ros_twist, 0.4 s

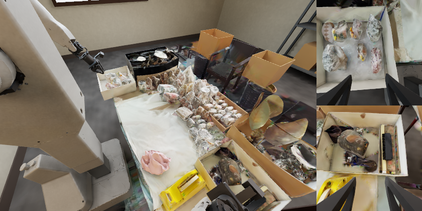R 554 -554 192, 66 4 -75, 7 -100 0, 49. L 246 445 213, 50 -3 -87, -5 -100 1, 57. Camera 298 -517 721, 28 64 -72, 92 -40 0

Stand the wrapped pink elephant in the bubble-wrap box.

finished: true
